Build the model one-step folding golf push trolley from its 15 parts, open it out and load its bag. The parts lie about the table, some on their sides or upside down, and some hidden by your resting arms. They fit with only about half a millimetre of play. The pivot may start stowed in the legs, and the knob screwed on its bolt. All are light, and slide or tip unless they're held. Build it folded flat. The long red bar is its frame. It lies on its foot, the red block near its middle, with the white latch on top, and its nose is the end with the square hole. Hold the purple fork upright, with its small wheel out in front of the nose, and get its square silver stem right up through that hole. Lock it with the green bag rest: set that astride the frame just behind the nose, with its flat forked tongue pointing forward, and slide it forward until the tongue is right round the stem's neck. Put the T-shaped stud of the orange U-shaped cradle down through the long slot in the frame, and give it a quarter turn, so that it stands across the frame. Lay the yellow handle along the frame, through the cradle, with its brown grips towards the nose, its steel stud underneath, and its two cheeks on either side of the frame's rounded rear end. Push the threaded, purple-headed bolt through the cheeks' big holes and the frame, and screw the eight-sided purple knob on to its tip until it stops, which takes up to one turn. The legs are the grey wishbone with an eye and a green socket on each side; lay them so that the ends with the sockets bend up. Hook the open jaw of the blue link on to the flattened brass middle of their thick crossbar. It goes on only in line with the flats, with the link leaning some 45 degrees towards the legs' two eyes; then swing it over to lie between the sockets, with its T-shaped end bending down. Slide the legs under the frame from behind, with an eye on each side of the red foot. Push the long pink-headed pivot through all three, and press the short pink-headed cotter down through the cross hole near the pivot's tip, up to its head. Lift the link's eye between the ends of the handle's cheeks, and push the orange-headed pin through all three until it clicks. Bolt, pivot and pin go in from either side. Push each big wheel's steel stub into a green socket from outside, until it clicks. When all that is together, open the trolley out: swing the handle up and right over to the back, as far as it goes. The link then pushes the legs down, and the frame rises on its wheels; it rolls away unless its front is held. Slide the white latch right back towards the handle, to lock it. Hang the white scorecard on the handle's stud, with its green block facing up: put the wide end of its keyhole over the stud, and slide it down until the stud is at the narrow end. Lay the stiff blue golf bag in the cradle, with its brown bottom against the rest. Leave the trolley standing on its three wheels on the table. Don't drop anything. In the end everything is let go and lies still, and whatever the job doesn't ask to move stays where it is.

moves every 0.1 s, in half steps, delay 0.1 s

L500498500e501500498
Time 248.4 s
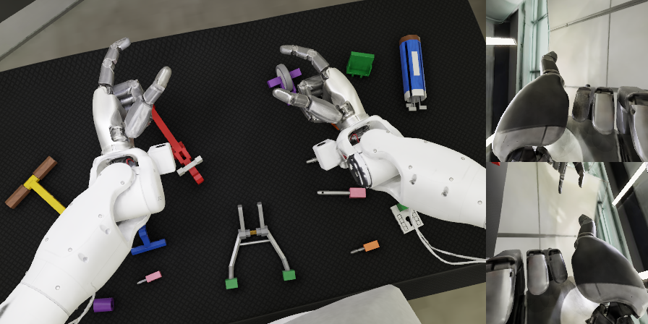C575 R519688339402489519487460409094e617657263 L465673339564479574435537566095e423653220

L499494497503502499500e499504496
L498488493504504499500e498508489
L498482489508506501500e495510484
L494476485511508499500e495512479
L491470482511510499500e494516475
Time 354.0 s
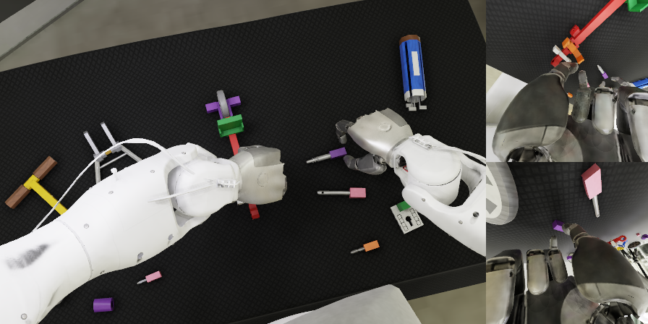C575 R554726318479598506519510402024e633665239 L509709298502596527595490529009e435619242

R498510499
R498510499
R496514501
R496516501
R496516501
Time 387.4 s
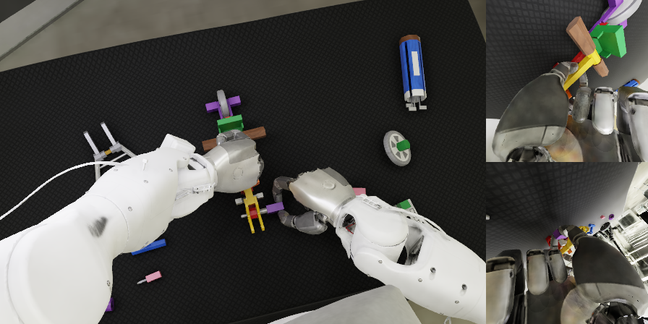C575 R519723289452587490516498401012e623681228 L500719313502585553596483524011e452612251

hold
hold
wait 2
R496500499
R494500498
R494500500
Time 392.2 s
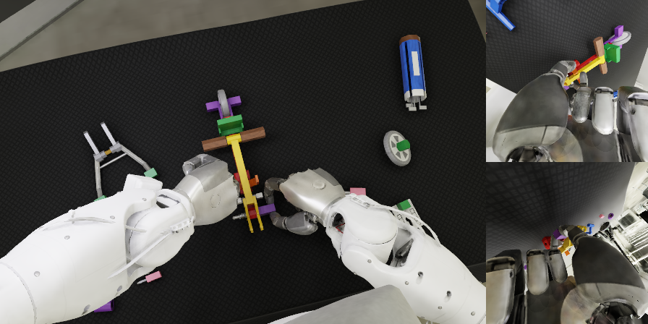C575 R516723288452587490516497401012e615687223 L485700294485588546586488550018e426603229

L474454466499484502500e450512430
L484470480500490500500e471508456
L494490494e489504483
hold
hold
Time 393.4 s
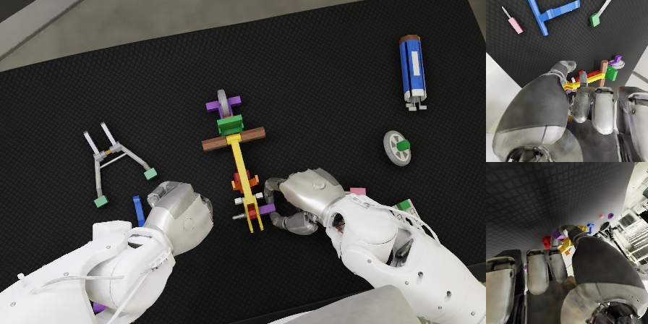C575 R516723288452587490516497401012e615687223 L470705280474590536564487576018e411614206

L384594382487434506500e471568386
L384582365487438513500e483550382
L395562362486446516500e495528391
L418540383488458515500e503512412
L451520426494476511500e504504446
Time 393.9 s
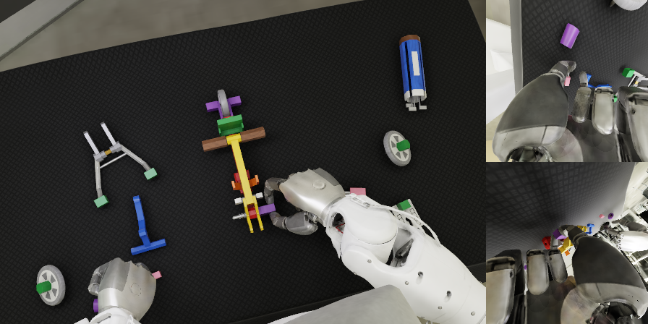C575 R516723288452587490516497401012e615687223 L442724247452588507517501599018e406627182

L483506471496492505500e502500482
L498500495
hold
hold
hold
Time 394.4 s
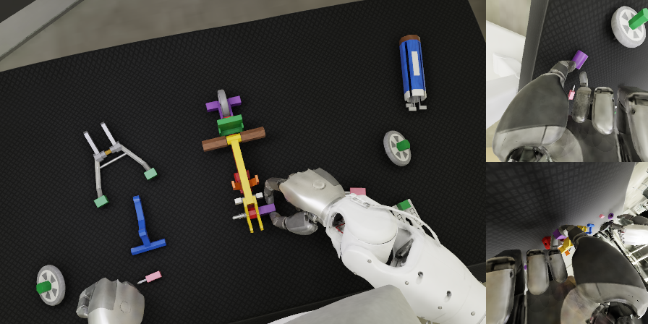C575 R516723288452587490516497401012e615687223 L440725244450586504513503599018e407627177

L497504501498498499519
L496508501498498499519
L495506502498500499509
L496506501496500501500
L495506502
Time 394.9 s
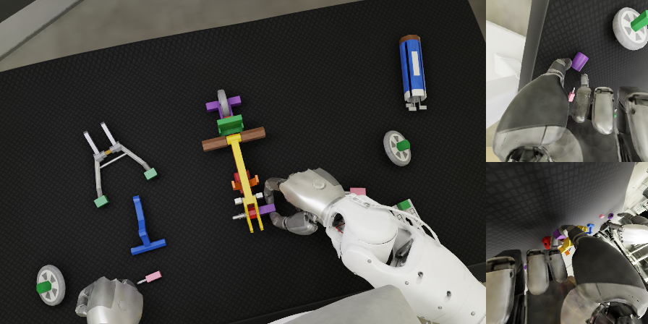C575 R516723288452587490516497401012e615687223 L439726244450587501513506599037e406627178

L495508502
L496508501496500499500
L496508501
L493510502
L492514499
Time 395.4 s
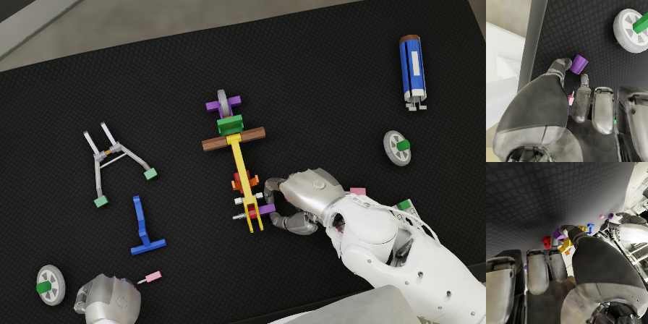C575 R516723288452587490516497401012e615687223 L437729244450587499513508599037e406627180

L492516499
L491514501
L496508501
hold
hold
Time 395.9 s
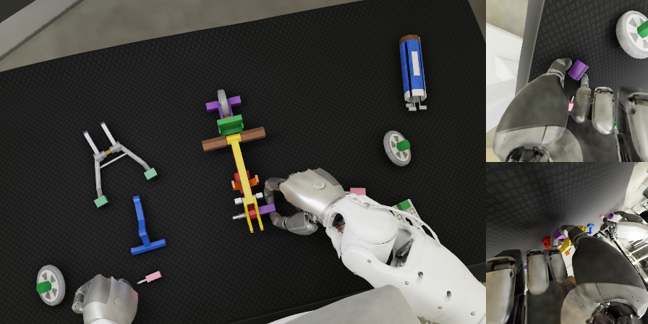C575 R516723288452587490516497401012e615687223 L436731244450587499513508599037e406628181

L499500502499500502462
L499500502499500502462
L500500500500500500483
L498500499500500500483
L500500500500500500483
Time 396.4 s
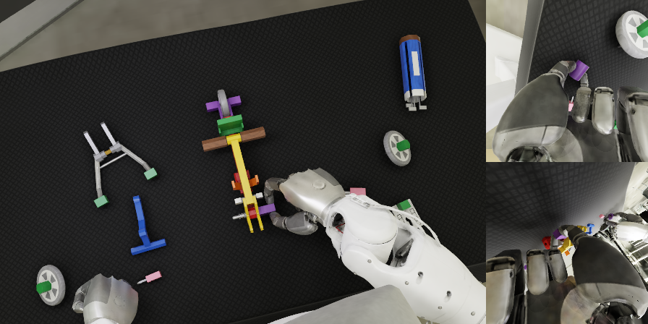C575 R516723288452587490516497401012e615687223 L435731244450587499513508599020e406628181

L500488500
L500476500
L497476501
L497476501
L500472500
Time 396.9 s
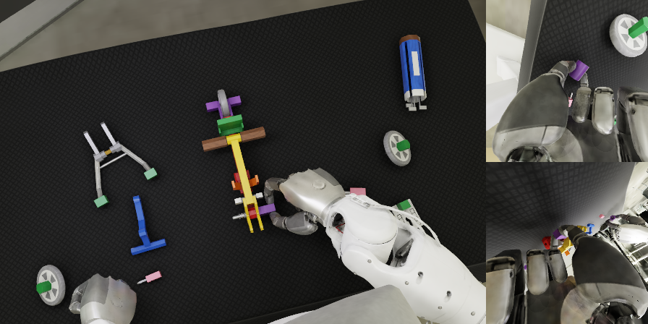C575 R516723288452587490516497401012e615687223 L436726244450587499513508599020e407627177

L500476500
L497488501
hold
hold
hold
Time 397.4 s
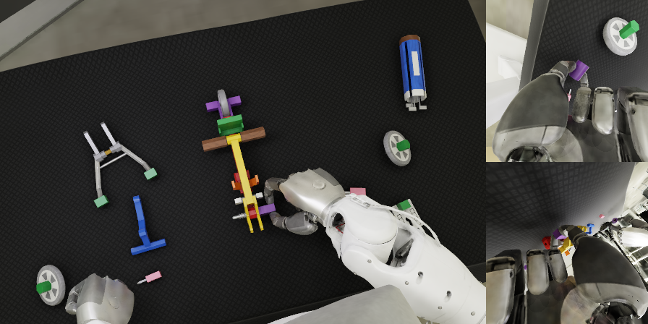C575 R516723288452587490516497401012e615687223 L436723244450587499512508599020e407626173

L502500501e500500500
L504502499498496495490e499500502
L512502496495492490490e499500504
L518502498494488485490e499498508
L523502500492484480490e499498510
L530498500491482478490e498498512
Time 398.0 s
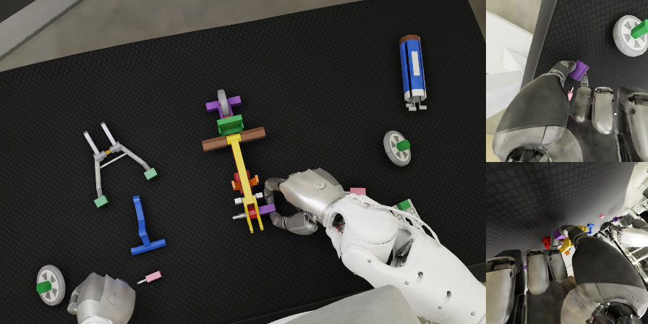C575 R516723288452587490516497401012e615687223 L439724243460591490504512599020e407626175

L535496497489482475490e498498512
L538494500488480473490e497496514
L542490502488478473490e499496516
L544486500486478472490e499496515
L546484501486478472490e499494515
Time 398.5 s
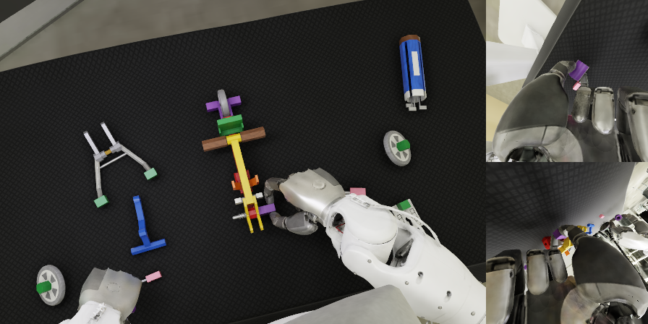C575 R516723288452587490516497401012e615687223 L450722242489596473489526596020e406625178

L546480503488480473490e499494515
L544478502488480473490e500494513
L543478504488480475490e500494513
L539478505489484477490e500494513
L533478503489486482490e499494510
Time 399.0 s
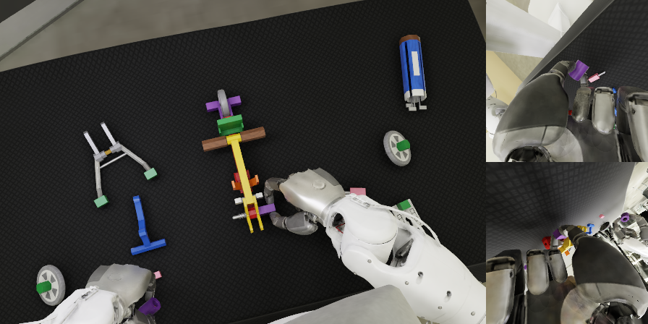C575 R516723288452587490516497401012e615687223 L462716243518591462480541589020e406623181

L528480505493488485490e499496508
L520486505495492490490e500498506
L512492502498496495490e501498504
L504498499e499500502
hold
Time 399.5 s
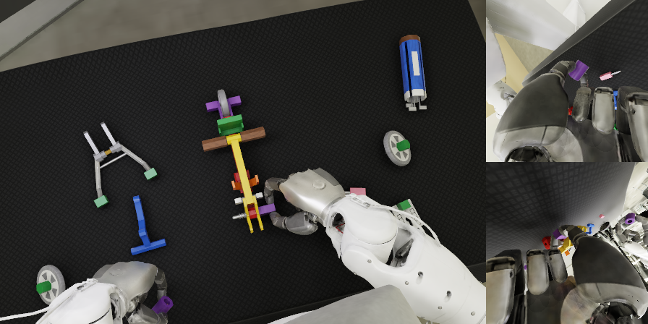C575 R516723288452587490516497401012e615687223 L466713243528587460478546586020e406623183

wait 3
L502500501499498497490e500500500
L504500501e499500502
L508500503498496495490e500498506
L510498501496494492490e499498508
L514498503496494492490e501496511
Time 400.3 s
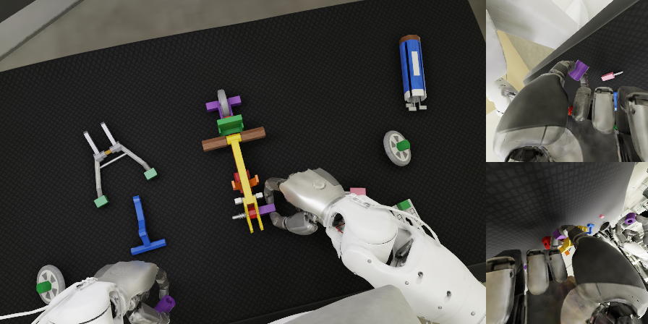C575 R516723288452587490516497401012e615687223 L467713243532585459477549584020e406622184

L517498506495490490490e501496515
L519496507491488489490e500496517
L520496509491488489490e502496520
L522496510492486487490e501496522
L524496510491484484490e502494524
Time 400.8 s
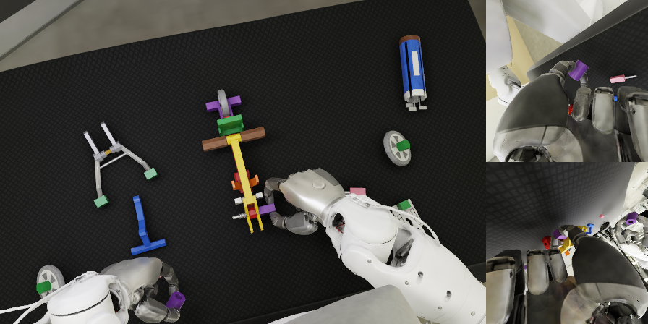C575 R516723288452587490516497401012e615687223 L473712245546578458474557578020e406621189

L525494515489482483490e504494527
L524492517488480485490e503494528
L525494519486478485490e504492531
L524494523486476485490e505492534
L522494527486474487490e506492532
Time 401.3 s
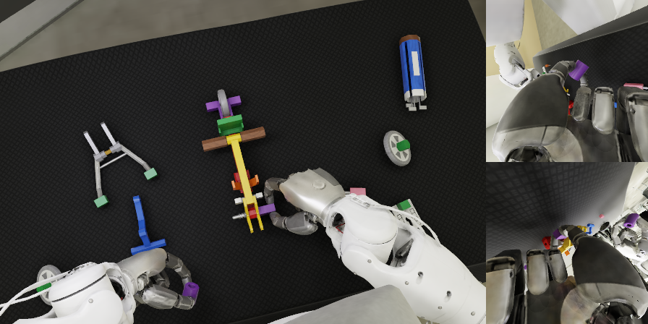C575 R516723288452587490516497401012e615687223 L479710250565565460469570564020e407619197

L521494531486472487490e507492534
L521496531486470487490e509492535
L517496536485468488490e509492535
L515498537482468490490e510492537
L514500539482466490490e514490539
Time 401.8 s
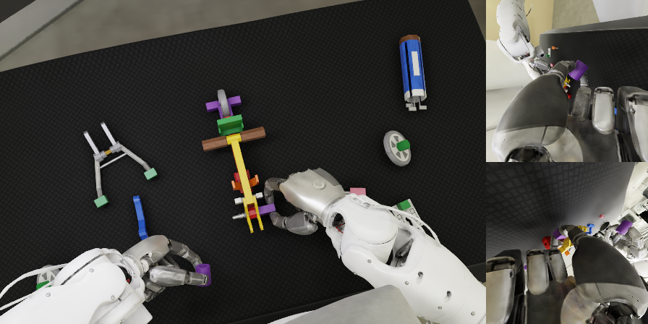C575 R516723288452587490516497401012e615687223 L484709259582551474462582542020e410617206

L511502542484464492490e514490539
L507504542483464494490e516492539
L505508542480464495490e517492537
L503510541480464497490e519492538
L501512540480462497490e520490539
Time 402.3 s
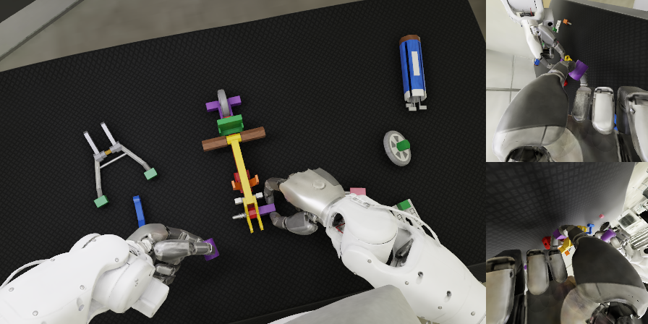C575 R516723288452587490516497401012e615687223 L486711270590543496457590512020e414615216

L497512539481462500490e521490537
L496514537480464502490e524490536
L495516534478462501490e524492536
L495516532480462504490e524492534
L495516528480464504490e526492534
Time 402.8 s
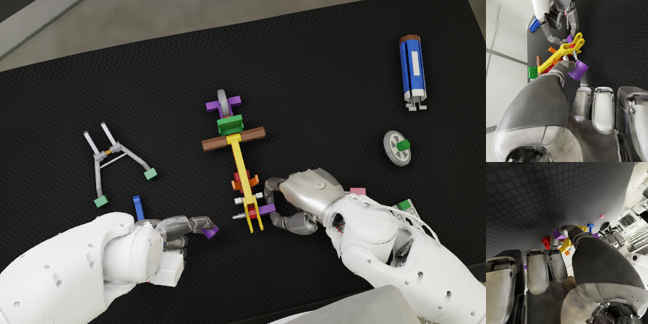C575 R516723288452587490516497401012e615687223 L485715280586546520458588478020e420612226

L494518523480464504490e527492533
L493518521479466505490e528492531
L494516517477466505490e529492531
L495514513477468505490e528492529
L497514509479470505490e529494527
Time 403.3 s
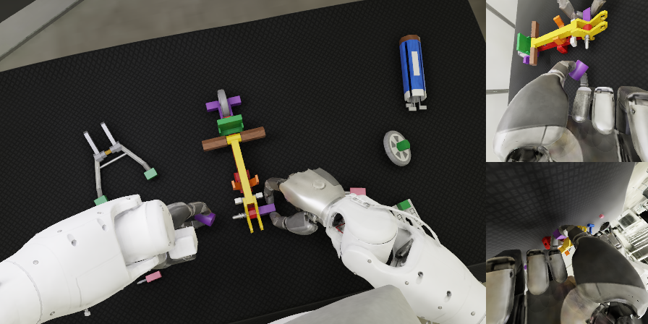C575 R516723288452587490516497401012e615687223 L483720285575556536467578447020e428610234

L500514506479470505490e529494525
L502512505479470505490e529496525
L503510503479472505490e528496522
L504508499481474506490e527496520
L508506496482476504490e527496520
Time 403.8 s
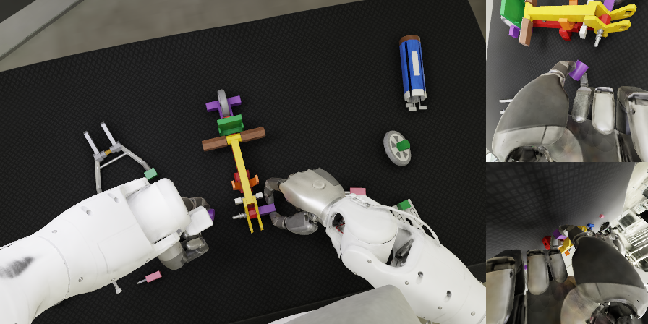C575 R516723288452587490516497401012e615687223 L484723285561567543482564425020e435609241

L508504496482478504490e526496517
L510504495482480504490e526496517
L510504495484480503490e525498515
L510502495485482501490e521498512
L512500496487484502490e519498511
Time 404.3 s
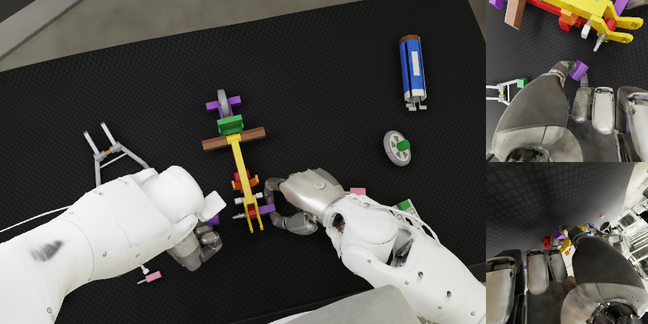C575 R516723288452587490516497401012e615687223 L486724284550576541496550414020e442608245

L513500494487486502490e519498511
L512500496489488502490e518498508
L512498496491488501490e514498507
L510498497494490500490e511498506
L505500498494494500490e509500505
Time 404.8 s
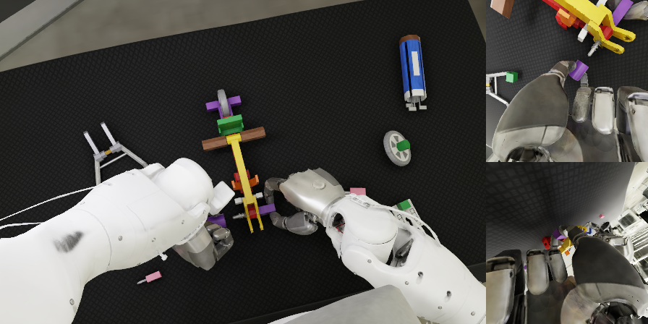C575 R516723288452587490516497401012e615687223 L489724282545580539506541409020e446608247

L505500498496496501490e507500504
L504500499e504500501
Le502500501
hold
hold
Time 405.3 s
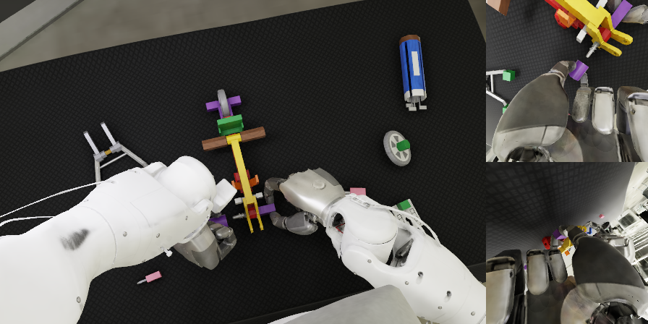C575 R516723288452587490516497401012e616686222 L490724282544581539507540408020e448607248

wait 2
R500500500511500504490 L504500501503500503490
R501500498525500507490 L509500503508502507490
R499500496529498508490 L511500506510504508490e542476512
R499500497529498508490 L509500505510502508490e547474512
R501502498528500505490 L511500504507502504490
R501502498525500507490e520486509 L509500503
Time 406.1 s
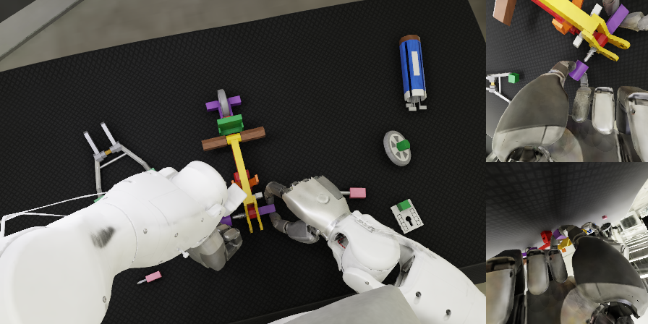C575 R516723288446584512516524404012e619685219 L492724283540581543503546411020e454604250

R501500498517500506490e521484520 L508500503
R502500501506500500490 L508500501
L510500501
L512500502e516496503
Re507492517 L510500501e514496503
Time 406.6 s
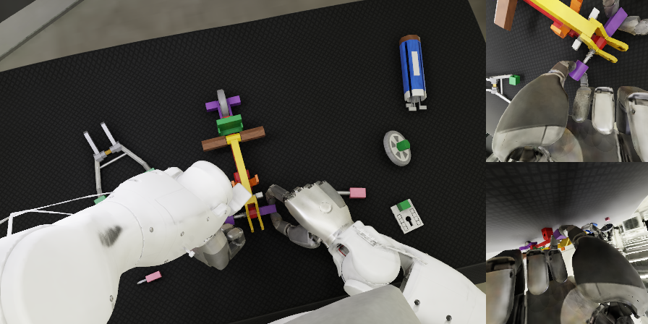C575 R516724288445582519515531406012e622683221 L493724283539581543502546411020e456604250

R497498497e508490520 L512498502
R496498499 L515498501
R495498496 L515498501
R495498496 L515498501
R495498496 L516498501
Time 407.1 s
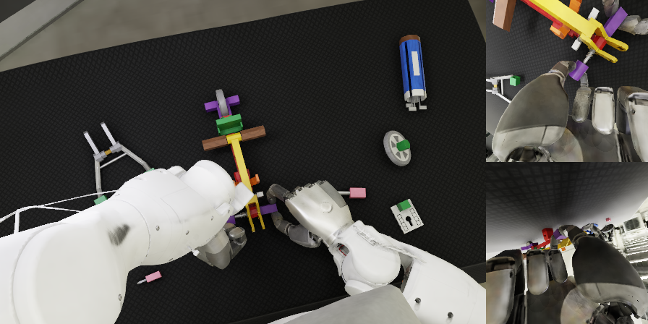C575 R517724288446582519514531406012e623682224 L493724284539581543502546411020e457603251

R493496496 L518498502
R494496494e506494515 L521498501
R494496494e506492515 L523498501
R494496494 L523496501
R490496492 L523496501
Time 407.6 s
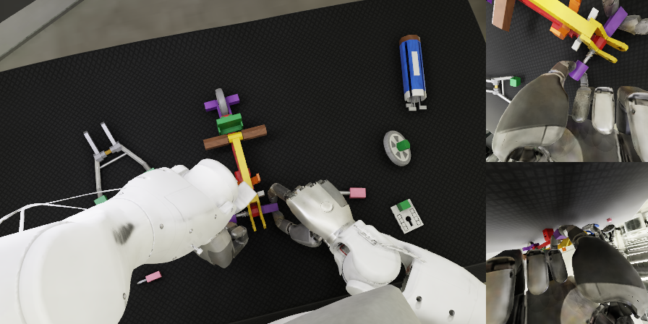C575 R517724289447582520514531406012e624681225 L494724284538582543501546411020e458604251

R490496492 L521496501
R490496492 L521496501
R489494490 L522496499
R489494490 L522496499
R488494492 L521498501
R488494492499496504491 L519498500
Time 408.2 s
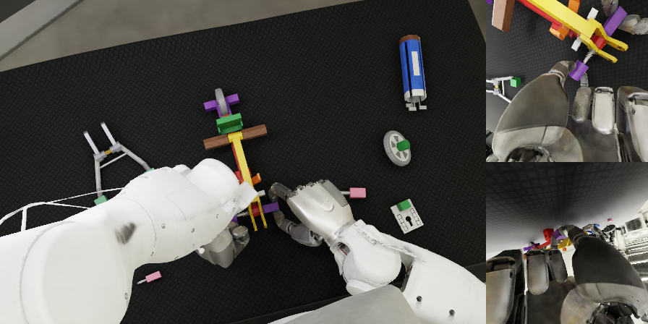C575 R517724289447582520514531406012e624681225 L494724284538582543501546411020e458604251

R489494490499496504491 L519496500
R489494490501496504491 L519496500
R489494490501496504491 L519496500
R488494492499496504491 L519496500
R488494492499496504491 L519496500
R489494490499496504491 L519496500
R489494490499494504491 L519496500
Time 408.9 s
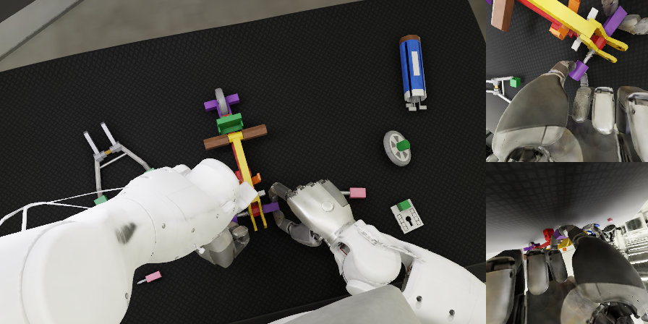C575 R517724289447582520513531406012e624681225 L494724284538582543501546411020e458604251

R489494490499496504491 L517496500
R489494490 L513496498502496494490
R488494492 L511498498501496496490
R488496492 L511498499
R490496492 L509498499503496497490
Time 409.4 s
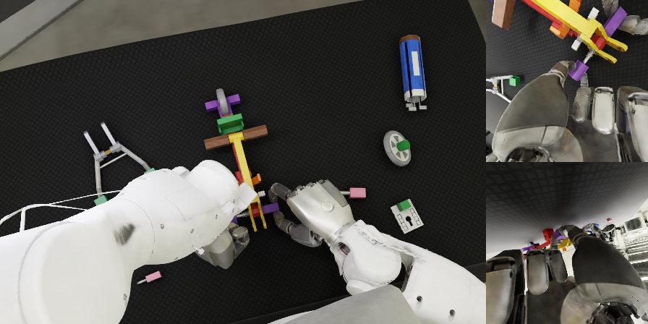C575 R517724289446582519514531406012e624681225 L494724284537582544502547412020e458604251

R490494492 L507498498503496497490
R490494492 L504498499e484504497
R492496493 L504498499501496496490e484504497
R492496493 L503500499
R491496495 L501500498503496499490
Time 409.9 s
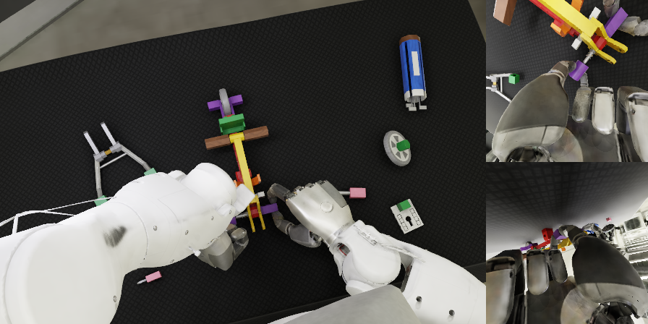C575 R517724289446582519514531406012e624681225 L494724283537581546505548412020e456604250

R493496496 L499500497
R495496496 L500500500502498501490
R495498496
R495498496
R497498497
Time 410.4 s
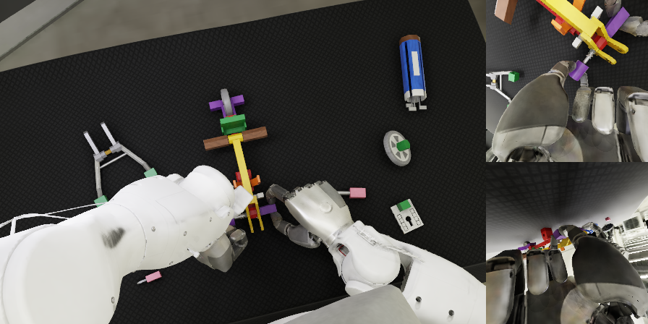C575 R516724288445582519514531406012e624681225 L493724283536581547506548413020e455604250

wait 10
L499496502499506496490
L494494504499514491490
L495496502500510494490
L502500501
L510500501e520494505
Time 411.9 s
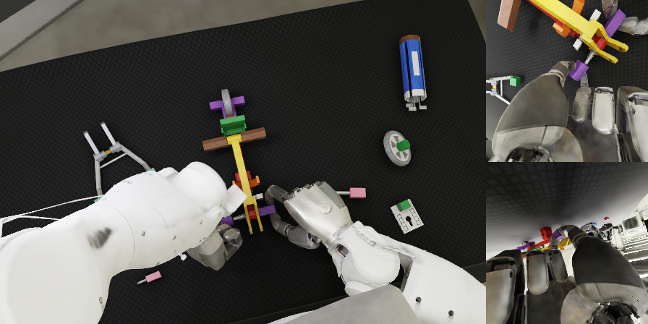C575 R516723288445581518515531406012e624681225 L492724283543579544502548412020e453604249

L508500501e521492505
L512498502
L514498503
L515500501
L515500501
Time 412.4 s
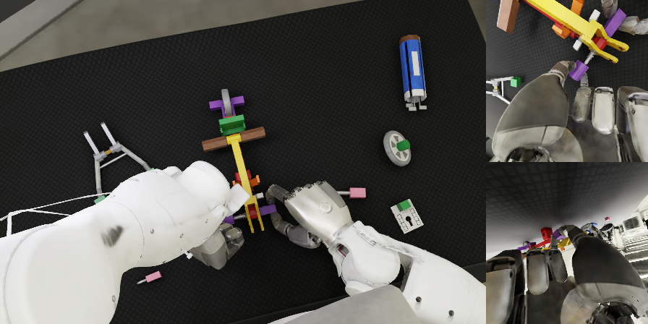C575 R516724288445582518514531406012e624681225 L493724284542580544501548412020e456603250

L515498501
R497498497 L516498501
R497498497 L521498501
R495498496 L519498500
R495498496 L521496501
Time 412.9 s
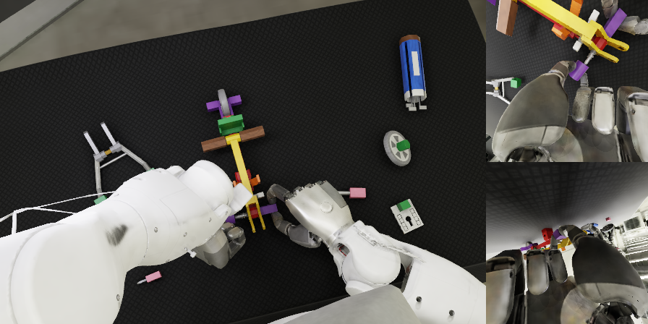C575 R517724288446582519514531406012e624681225 L493724284541580544500548412020e457603250

R495496496 L523496501
R493496496 L523496501
R493496496 L525498500
R491496495 L527498501
R491496495 L527496501500498494490
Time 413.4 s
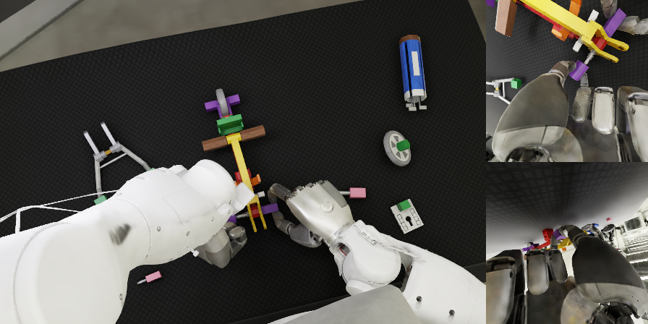C575 R517724289446582519514531406012e624681225 L494724284540580544500548412020e457604251

R491494495 L527496501500498494490
R490494492 L527496501500498494490
R490494492 L525496500500498494490
R490494492 L525496500500498494490
R490494492 L525496500500498494490
R490494492 L525496500500498494490
R490494492 L525496500500498494490
R490494492 L525496500500498494490
R490494492 L525496500502498494490
R490494492 L525496500502498494490
R490494492 L525496500501498492490
